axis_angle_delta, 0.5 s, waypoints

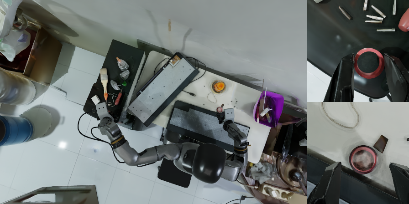R 287 -94 37, 58 31 -76, 47 -88 0, 47. L 50 496 180, 36 28 -89, 62 -78 1, 27. Camera 75 248 1243, 10 5 -99, 35 -94 -1

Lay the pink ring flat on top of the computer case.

right position: 1.1 0.6 -1.8; rotation: -0.39 0.79 -0.47 5.3; gripper: 4.8
left position: 0.2 0.0 -2.3; rotation: -0.74 0.41 -0.53 0.4; gripper: 0.0
